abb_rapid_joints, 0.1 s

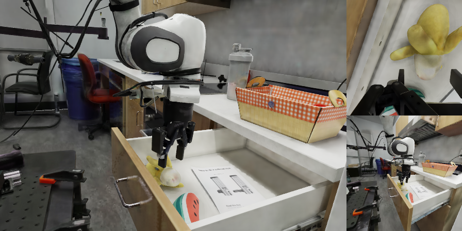R joints 6 15 -1 -146 1 158 64, 432 34 -74, -7 0 -100, 87 49 -6, 67. Camera 227 -467 207, 36 89 -28, 93 -36 6
MoveAbsJ [5.6,15.4,-1.0,-146.1,1.3,158.4,64.2], vmax, fine, tool0;
g_MoveTo 66.8;

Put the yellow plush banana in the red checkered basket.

MoveAbsJ [5.2,22.1,-0.3,-144.0,2.0,164.0,63.7], vmax, fine, tool0;
